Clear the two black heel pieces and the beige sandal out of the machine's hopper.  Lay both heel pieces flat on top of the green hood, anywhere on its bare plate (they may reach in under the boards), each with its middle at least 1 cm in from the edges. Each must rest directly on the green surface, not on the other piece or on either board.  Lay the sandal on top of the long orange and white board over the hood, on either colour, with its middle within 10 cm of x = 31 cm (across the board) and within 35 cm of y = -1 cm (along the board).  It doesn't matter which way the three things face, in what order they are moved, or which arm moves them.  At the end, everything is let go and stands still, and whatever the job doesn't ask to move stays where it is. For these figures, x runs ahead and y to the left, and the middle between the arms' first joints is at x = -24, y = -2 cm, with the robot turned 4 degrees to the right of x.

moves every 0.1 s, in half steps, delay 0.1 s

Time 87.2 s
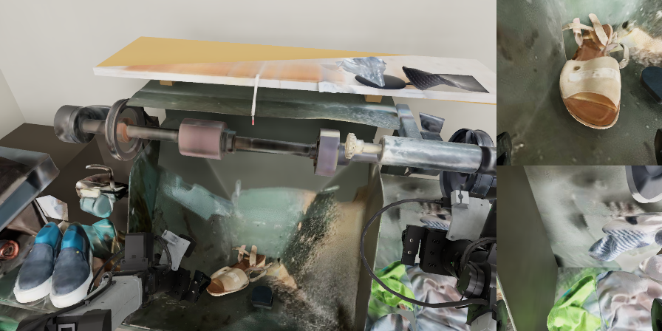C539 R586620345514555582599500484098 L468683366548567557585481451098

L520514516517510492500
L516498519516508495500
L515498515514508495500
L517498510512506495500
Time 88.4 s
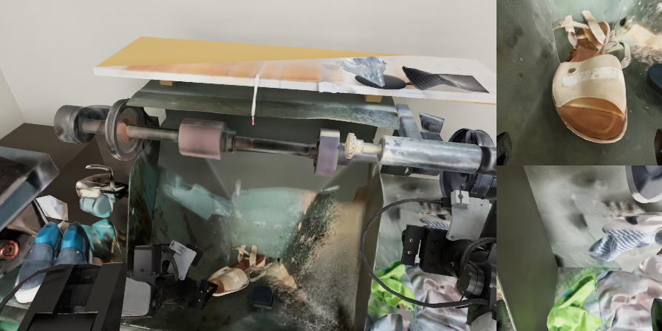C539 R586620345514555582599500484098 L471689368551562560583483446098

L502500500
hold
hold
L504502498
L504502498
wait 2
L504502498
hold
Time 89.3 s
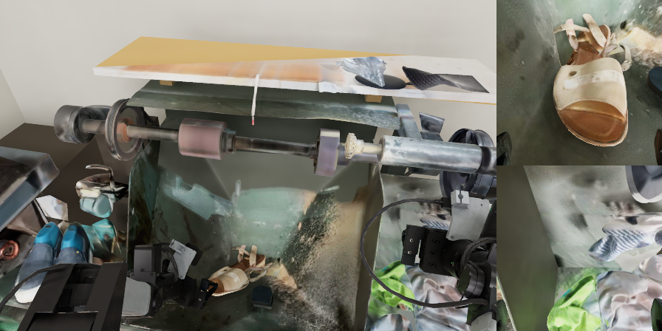C539 R586620345514555582599500484098 L472689369551561560583483446098

hold
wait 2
L510516501502502498500
L518534504502504496500
L527552510504504496500
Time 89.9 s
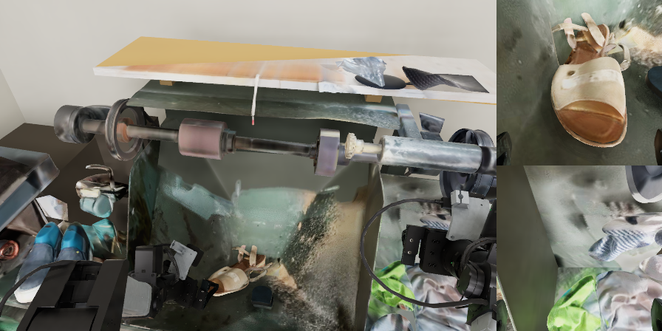C539 R586620345514555582599500484098 L473693368553562558582481446098

L530548523510504495500
L532532541518502496500
L529516554524498496500
L524500562524496498500
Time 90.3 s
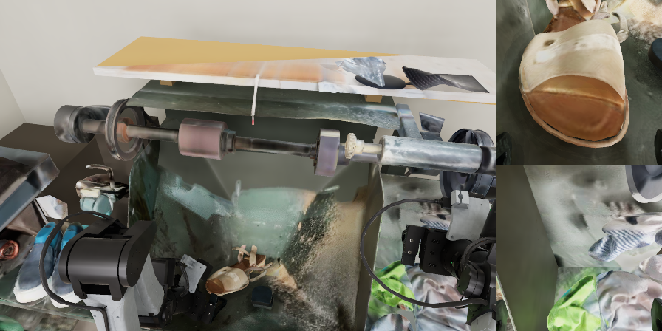C539 R586620345514555582599500484098 L479704367556564553579477444098

L520496560520496498500
L510492547514494499500
L510496539512494499500
L509502531508496499500
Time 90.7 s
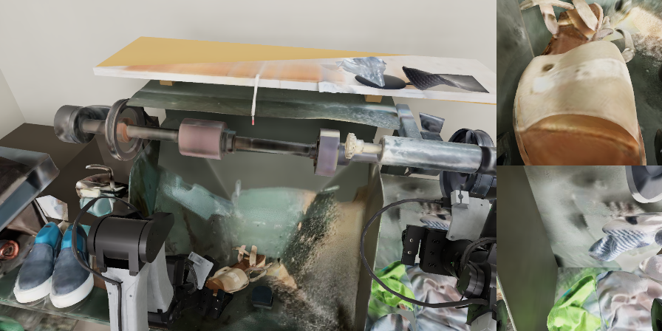C539 R586620345514555582599500484098 L482705372556560557580480443098

L509504531506496501500
L505500530506496501500
L505500528506496501500
L504504524
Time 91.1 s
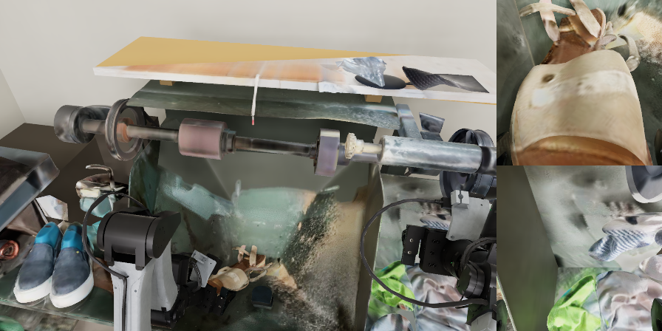C539 R586620345514555582599500484098 L483706374556559558580481443098

L506508522
L508506523
L504502520
L502498518
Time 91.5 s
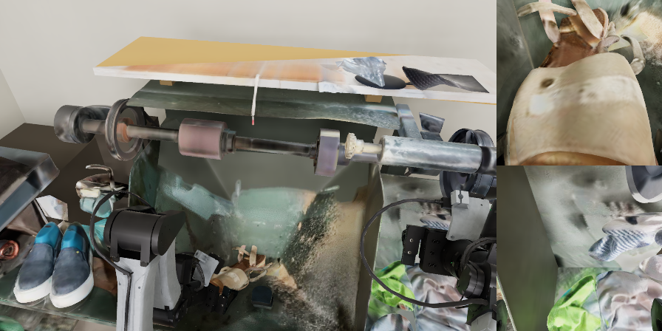C539 R586620345514555582599500484098 L485708376556559558580481443098

L499498514504498500460
L499498514504498500460
L499498512504500500460
L499498512502500500460
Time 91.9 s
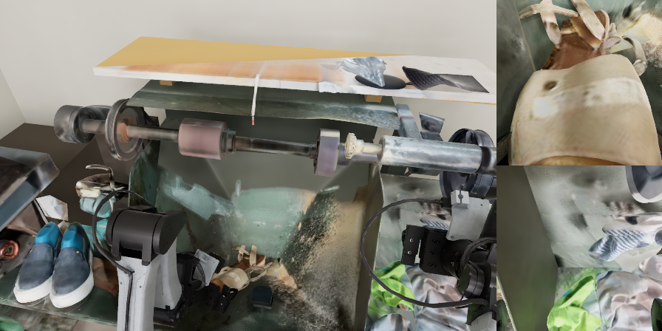C539 R586620345514555582599500484098 L484708376555559559580481444092

L499498512502500500460
L501498510
L501498510
L501498510
L501498510
L501496510
L501496512
L501498510
L501498510
L499498510
L499496512
L501496510
L501498510
L501498510
L499478510
L499460510
L497426508506500497490
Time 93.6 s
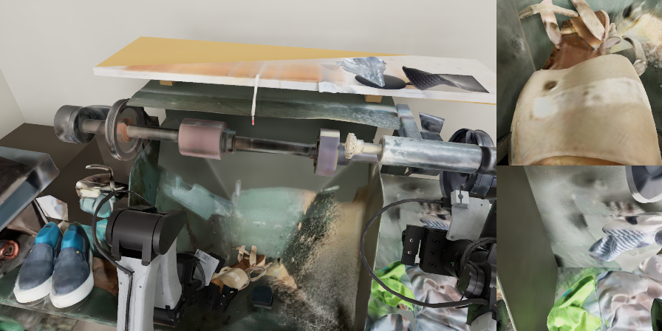C539 R586620345514555582599500484098 L484707376555560558580480444092

L497398510514498495490
L494374499517502492490
L491366487517504490490
L492352475523512486490
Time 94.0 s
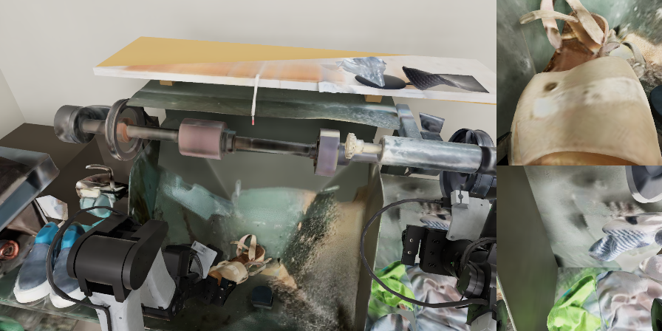C539 R586620345514555582599500484098 L482694373554559560582481445092

L497340466529520483490
L497360442521526488490
L499380422511530491490
L503382419507532491490
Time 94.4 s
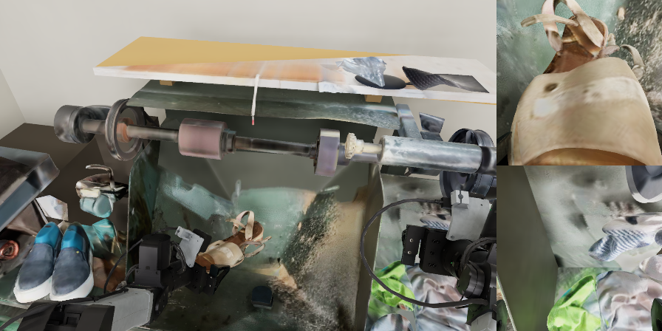C539 R586620345514555582599500484098 L480669368561544566577485438092

L503368423511532491490
L506356429517532488490
L508352429519532488490
L512348433521532486490
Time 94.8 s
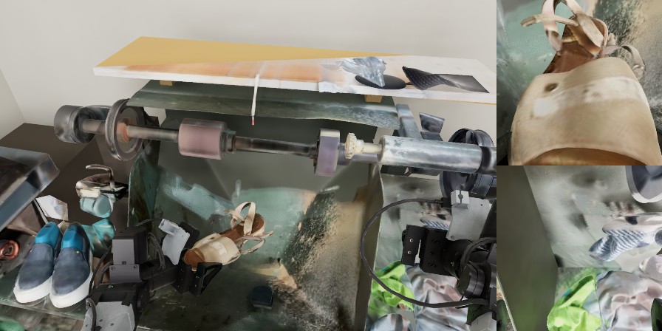C539 R586620345514555582599500484098 L478650360568537563571487431092

L516344434523532486490
L519338440529530483490
L521332444532530481490
L520330452534528481490
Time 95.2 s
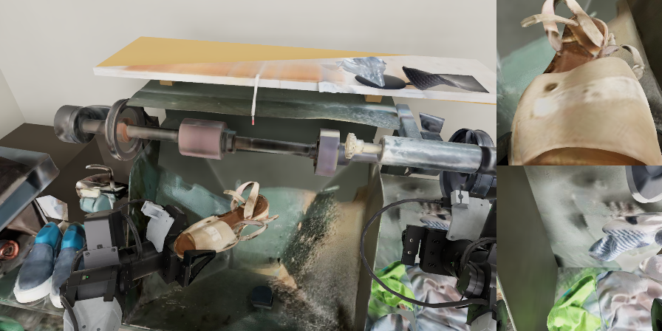C539 R586620345514555582599500484098 L477628354575527560565489425092

L520326456534526481490
L519324462532522481490
L517326468528520479490
L514326475526514480490
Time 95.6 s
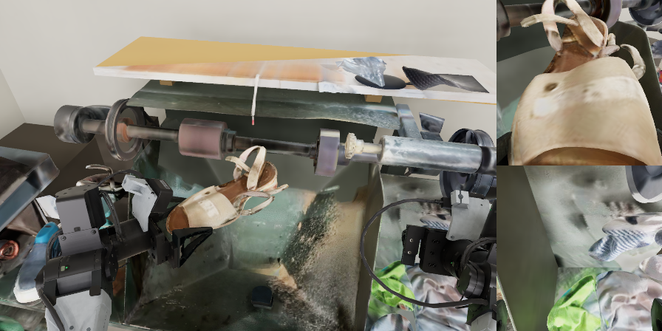C539 R586620345514555582599500484098 L478605351581512558559495419092

L510324481526512482490
L507320487525506484490
L505318491523502486490
L501322506521496486490
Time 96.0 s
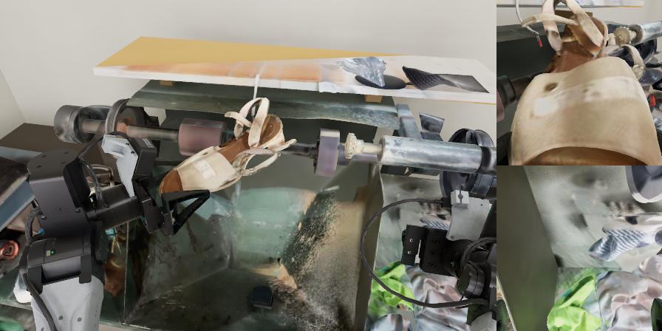C539 R586620345514555582599500484098 L479581352583500556556496417092

L499328514521490486490
L492346543519480488490
L482360568517468488490
L473394583513462491490
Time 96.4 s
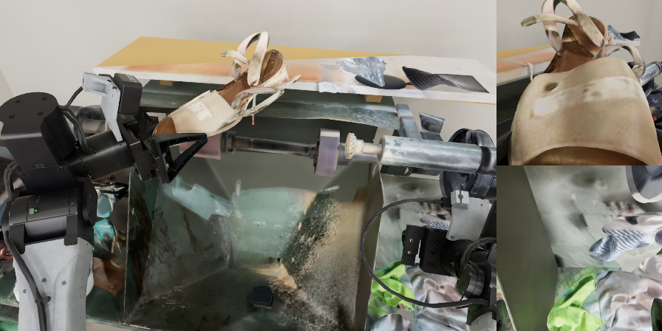C539 R586620345514555582599500484098 L479559358581492558558498418092

L466426589509458491490
L462450590505456493490
L471458555508464497490
L472456549512464501490
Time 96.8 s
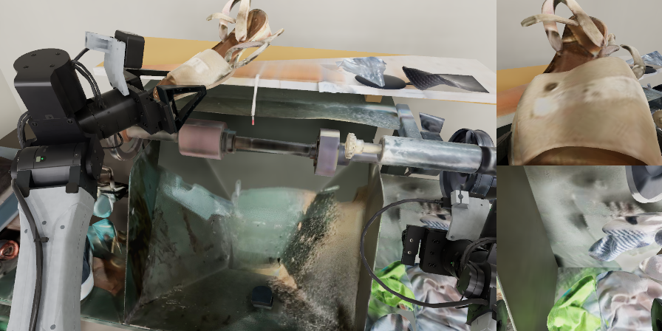C539 R586620345514555582599500484098 L475555375571492570569490428092

L470456549516464503490
L470456565518462504490
L470460549516468505490
L469460553516466505490
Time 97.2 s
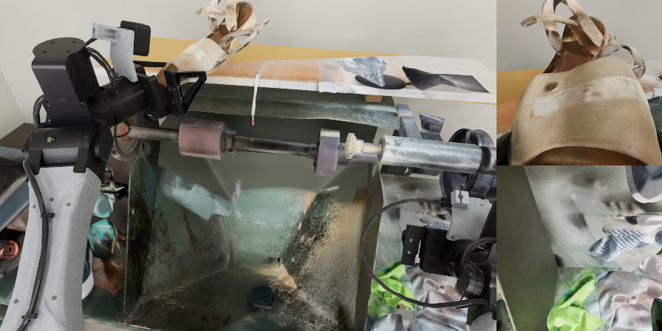C539 R586620345514555582599500484098 L473556386562494579578489438092

L467454553519464506490
L469444561523462506490
L472444541523470506490
L468452545521468506490
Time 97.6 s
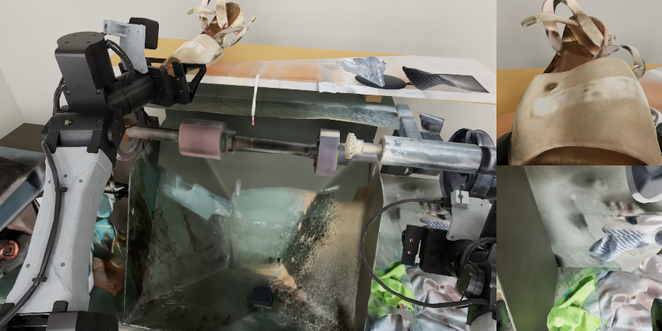C539 R586620345514555582599500484098 L470558398551497586585488449092

L468452547521468506490
L473446551521468508490
L477444530521476506490
L478452518519478508490
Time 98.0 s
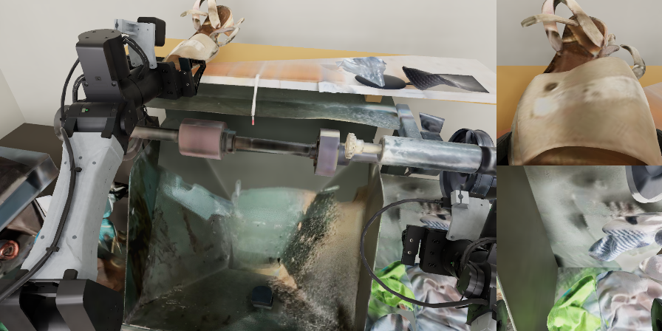C539 R586620345514555582599500484098 L468560409541499591591490459092

L481462510513482507490
L483470514511484507490
L485476515509486507490
L487480513507488507490
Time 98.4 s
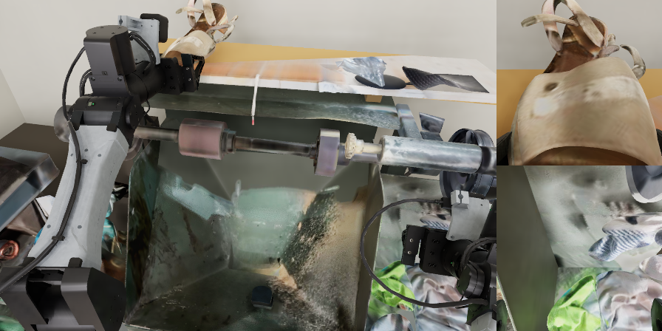C539 R586620345514555582599500484098 L467560411535499594593492465092

L489486513505490506490
L489490513503490506490
L491496511500492504490
L491500513500492504490
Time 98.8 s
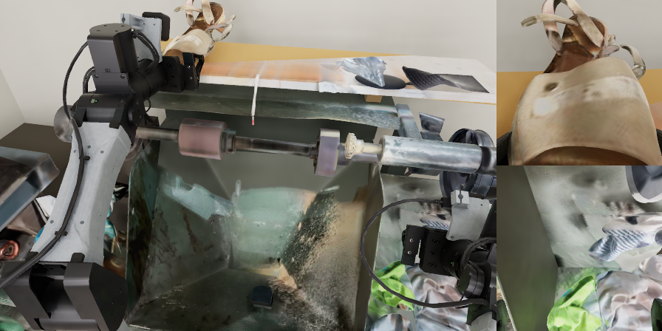C539 R586620345514555582599500484098 L466559413533500594594494467092

L491504515498492502490
L491504515498492502490
L491504515498494502490
L491504513
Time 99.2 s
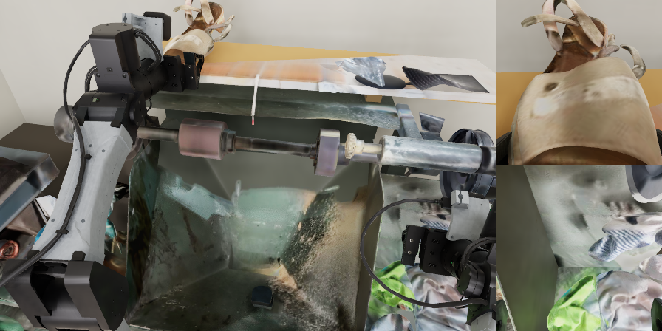C539 R586620345514555582599500484098 L466559414531500595595495469092

L493504511
L493504509
L493506509
L493504509
L493506509
L493506509
L493504509
L493504509
L493504509
L493504509
L493504509
L495506509
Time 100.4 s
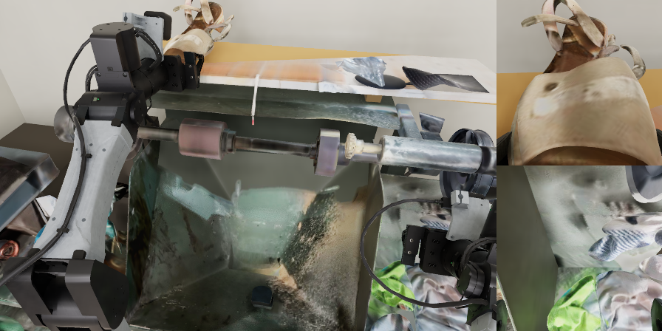C539 R586620345514555582599500484098 L466559414531500595595496469092

L497506506
L496506504
L496506504
L496506504
L498506504
L498506504
L498506504
L496506504
L496506504
L498506504
L498506502
L498506502
L498506502
L500508502492500501490
L500508502486500503490
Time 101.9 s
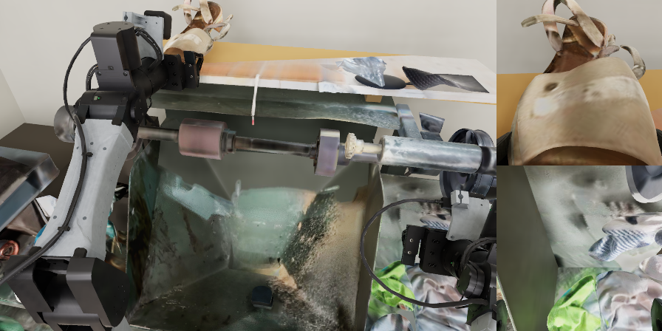C539 R586620345514555582599500484098 L466559415530501595595496470092

L500512500476500506490
L500514498471500509490
L501516492473500509490
L501516488477502508490
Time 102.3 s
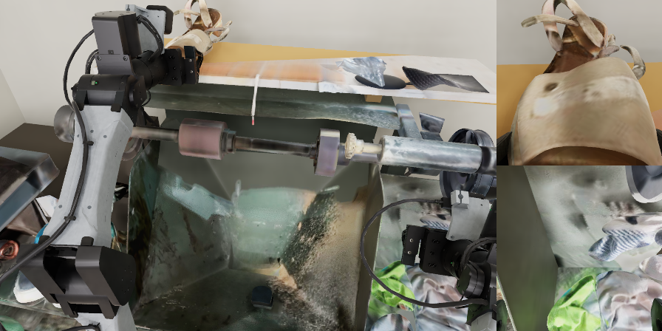C539 R586620345514555582599500484098 L465560417529513595596495472092

L502512482484502505514
L502510482490502505506
L502506482494502503506
L501506486
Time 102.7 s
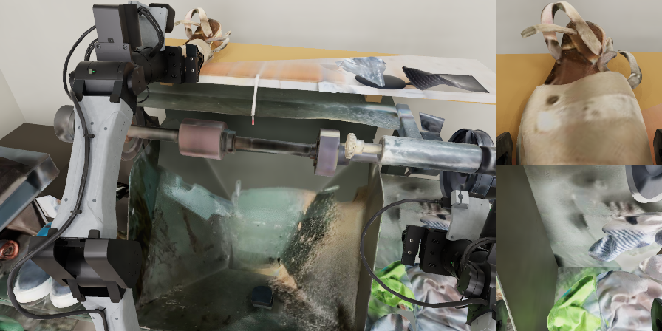C539 R586620345514555582599500484098 L465561417528518594596495472097

L503504484
L503506486
L495502464
L489498441
L484496413
L478490394
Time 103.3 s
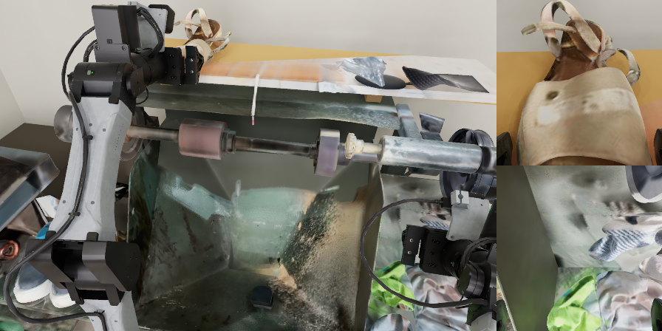C539 R586620345514555582599500484098 L464562414528519594596495473097

L483484401
L499488400502504504500
L513496398503506506500
L518506392503506508500
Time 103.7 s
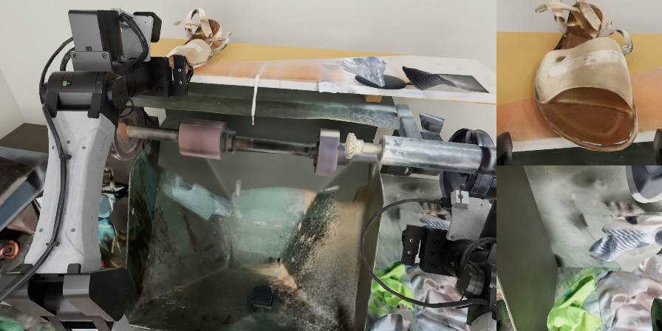C539 R586620345514555582599500484098 L461564401526524593597494475097

L514490414507506507500
L519498422507504509493
L523514428505502510493
L529538423501502512500
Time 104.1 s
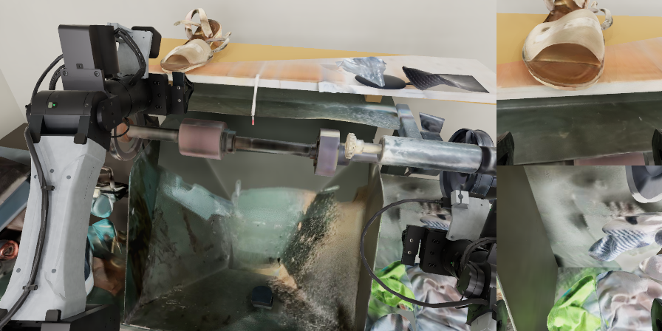C539 R586620345514555582599500484098 L465568390527528592596494473091

L516516436507500509500
L513514447509498507500
L518524456507496507500
L526546457503496508500
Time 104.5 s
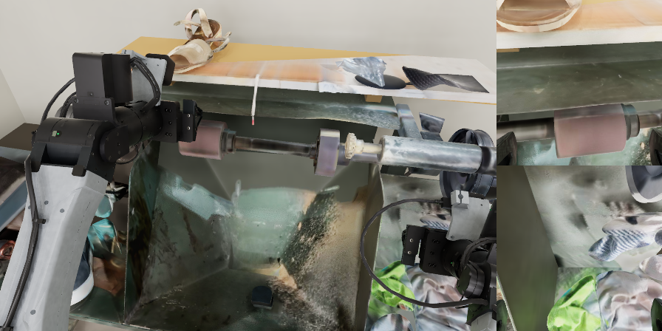C539 R586620345514555582599500484098 L469577382527533590596497473091

L517524468506496503500
L510520473508494501500
L512520477510492499500
L524538474506494499500
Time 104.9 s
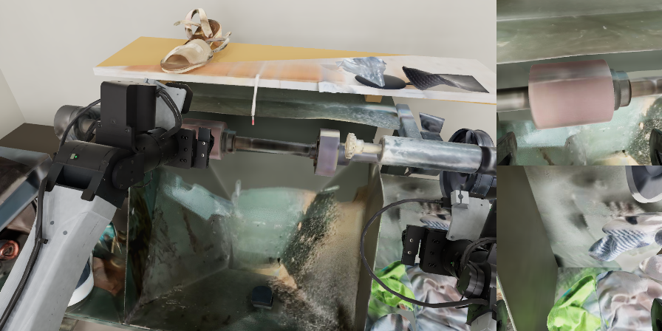C539 R586620345514555582599500484098 L474588379525540588596499473091

L516520478508494499500
L510518483508492497500
L512524483508492497500
L520540478506492497500
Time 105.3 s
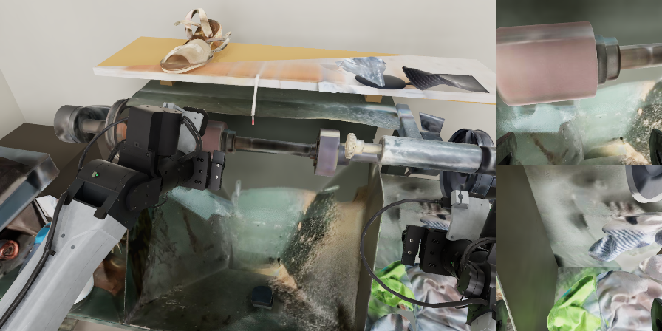C539 R586620345514555582599500484098 L479599376523545586596501474091

L514524483506494495500
L511522485508492495500
L513524485507492493500
L520544480503492494500
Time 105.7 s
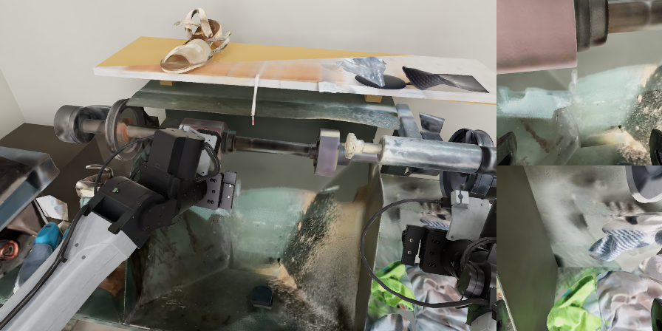C539 R586620345514555582599500484098 L483609373521549585597502475091

L515526485505494493500
L513526489505492493500
L515528489505492491500
L521546484503492494500
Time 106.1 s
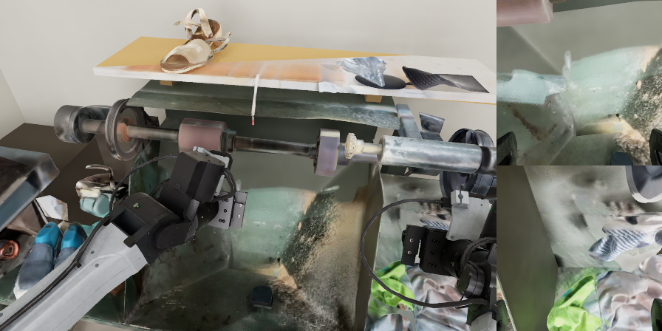C539 R586620345514555582599500484098 L488619371519553583597503476091

L513530487505494493500
L513530489505492491500
L517532490505492491500
L523550486501492492500
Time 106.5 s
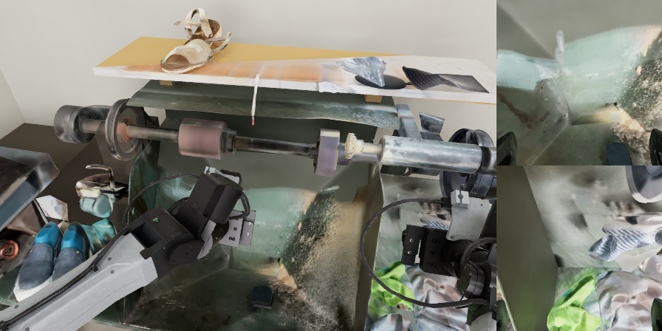C539 R586620345514555582599500484098 L491629368517556581597503477091

L517536490501494494500
L515538493501492494500
L519540492503492492500
L525558486499494494500
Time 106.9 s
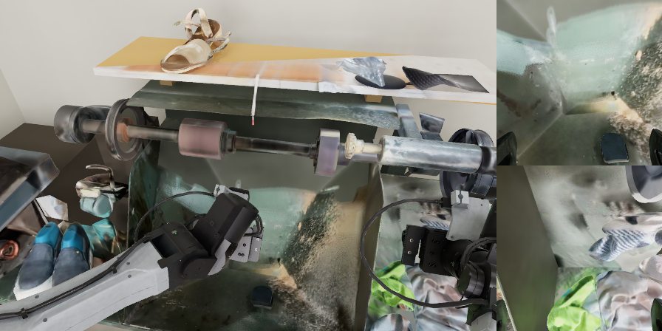C539 R586620345514555582599500484098 L495639365516559579598503478091

L517542490501494494500
L517540492501494492500
L522540494501494490500
L527558489499494492500
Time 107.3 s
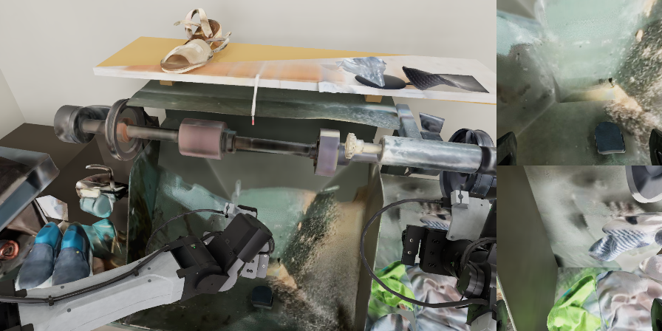C539 R586620345514555582599500484098 L499650363514563576598503479091

L519544492499494494500
L519542492501494494500
L521542492501494492500
L527560487499494494500
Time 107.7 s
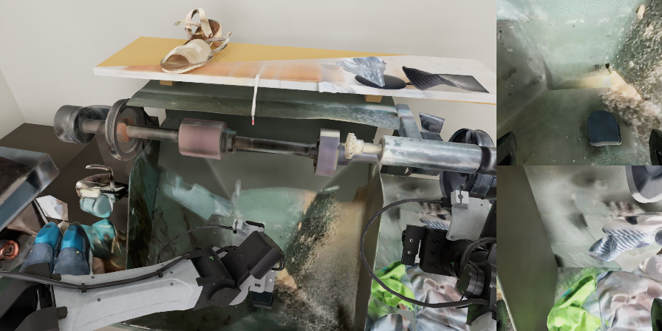C539 R586620345514555582599500484098 L502661361513566574598503480091

L519546490499494494500
L520544494501494492500
L524544498501494492500
L528562493499494494500
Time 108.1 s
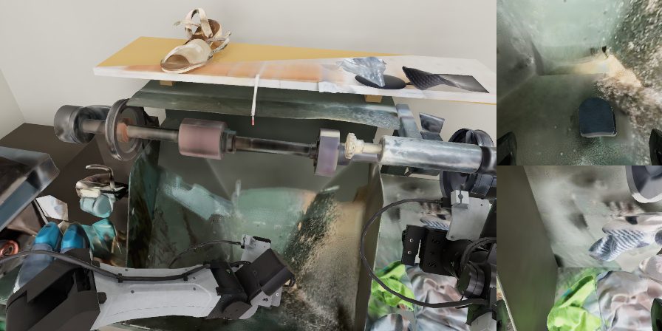C539 R586620345514555582599500484098 L506672358511569571598503482091

L520546494499496494500
L514538505503496492500
L514530517505496489500
L514536519505498491500
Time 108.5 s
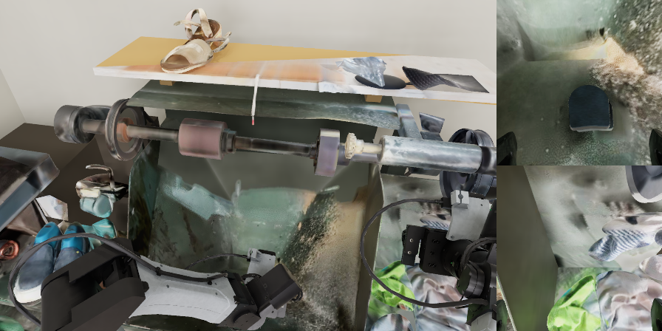C539 R586620345514555582599500484098 L509682358510571569598503483091

L512534517503498494500
L510522517503498494500
L509506515503500492500
L507504513503500494500
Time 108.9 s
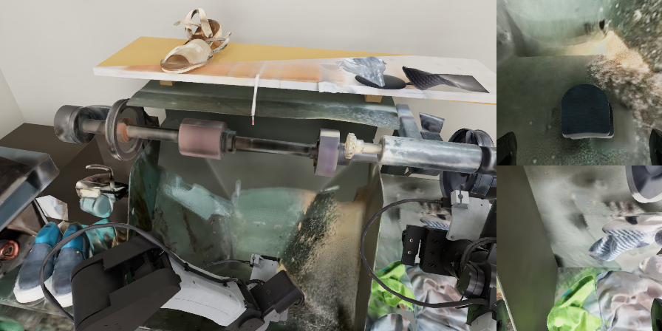C539 R586620345514555582599500484098 L510688359509571569599504484091

L505504512503502494500
L501510510
L499512510
L501510510
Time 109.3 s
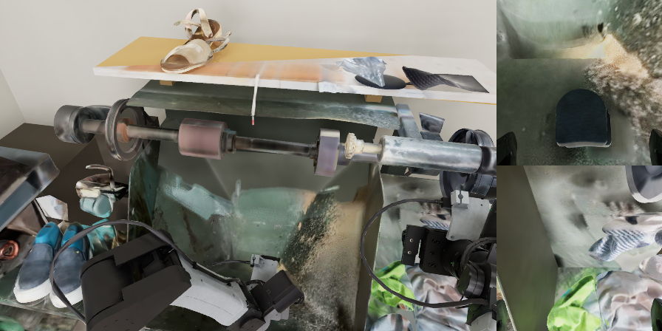C539 R586620345514555582599500484098 L510690361509571570599501485091

L501510510
L501506508
L500502504
L500496502
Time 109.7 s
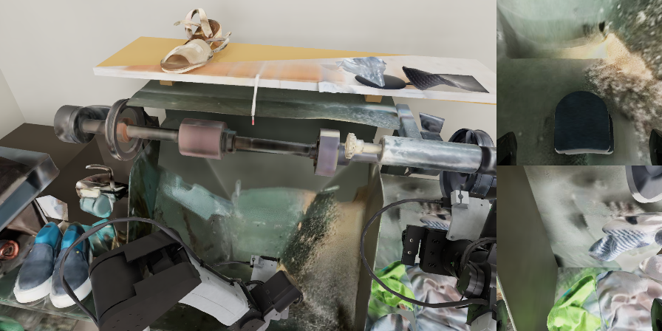C539 R586620345514555582599500484098 L511692362510570570599501485091

L498496502
L498496500
L498496500
L496496500
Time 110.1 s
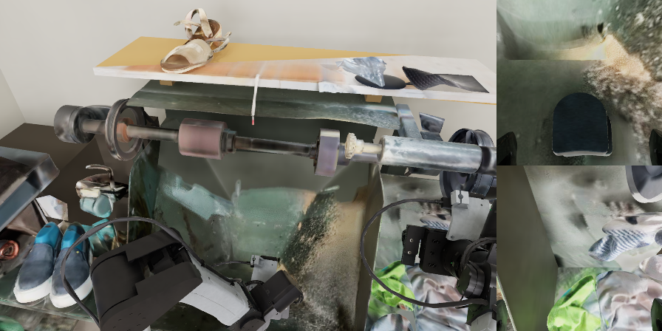C539 R586620345514555582599500484098 L511692362510570570599500485091

L496496500
L496496500
L496496500
L496496500
L498496500
L500494500
L502492502
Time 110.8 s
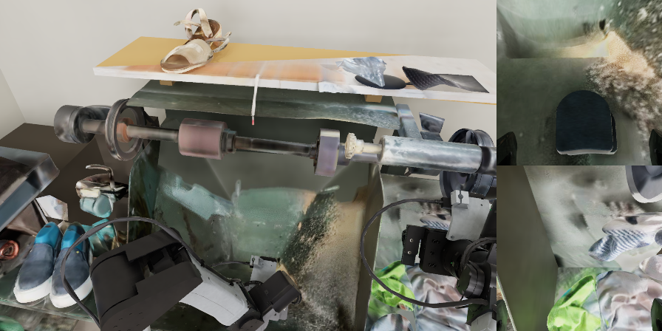C539 R586620345514555582599500484098 L510693362510571570599502484091

L502492502
L502490502
L505508512
L506526522
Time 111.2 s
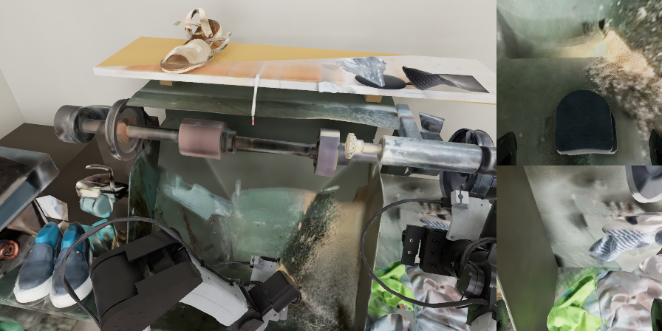C539 R586620345514555582599500484098 L510692362511571570599502483091

L508540525
L508544523
L514534521
L514520519
